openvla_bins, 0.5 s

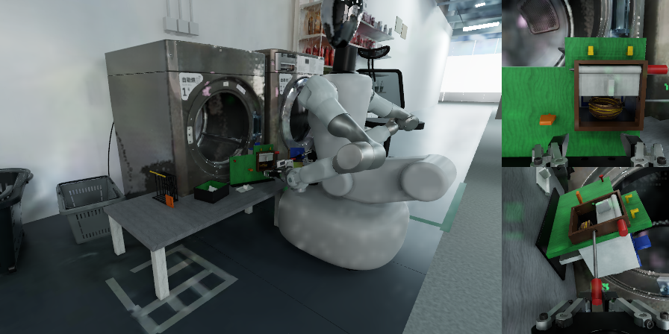R 262 -48 1558, -97 15 20, -14 -99 4, 14. L 94 21 1409, -39 -10 91, 92 -13 38, 65. Camera 758, 1 -96 -29

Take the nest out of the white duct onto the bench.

128 128 128 128 128 128 0 142 126 136 131 138 136 168
